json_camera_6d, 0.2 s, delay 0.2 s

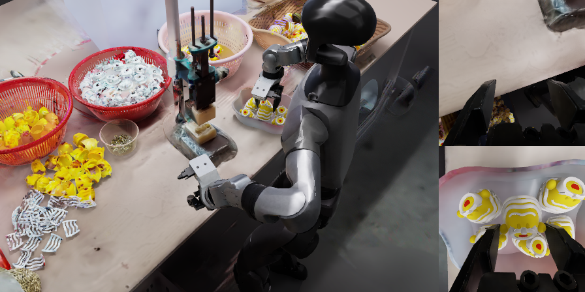R 145 -122 1421, -5 78 63, -88 -33 34, 48. L -43 120 1111, -30 12 95, 88 -35 32, 58. Camera 1004, 0 -68 -73
{"right": {"position": [0.145, -0.122, 1.421], "rotation": [-0.468, 0.536, -0.702, -0.882, -0.328, 0.338], "gripper": 0.048}, "left": {"position": [-0.043, 0.120, 1.111], "rotation": [-0.369, -0.929, -0.003, 0.881, -0.350, 0.319], "gripper": 0.058}}

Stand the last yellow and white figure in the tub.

{"right": {"position": [0.147, -0.113, 1.429], "rotation": [-0.462, 0.540, -0.703, -0.886, -0.324, 0.333], "gripper": 0.034}, "left": {"position": [-0.043, 0.120, 1.110], "rotation": [-0.369, -0.929, -0.003, 0.880, -0.351, 0.320], "gripper": 0.057}}
